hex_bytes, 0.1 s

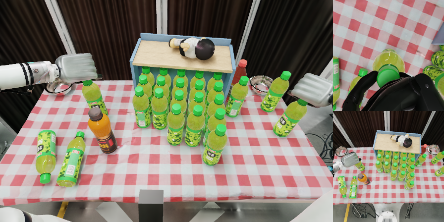R 482 506 477, 16 97 16, -70 0 72, 29, tips -33 98 110, -52 121 132, -44 85 76, -55 85 59, -71 83 44. L -277 461 530, -8 97 21, 94 0 35, 29, tips 27 97 111, 49 122 134, 51 84 90, 60 82 69, 72 87 49. Camera 704, 0 76 65, 100 0 0

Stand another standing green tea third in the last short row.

7F38137D0800800800FFF80080080080080080080080080080080080080080080074D8D27ED7C77FF90CFFF800800800800800800800800800800800800800800800
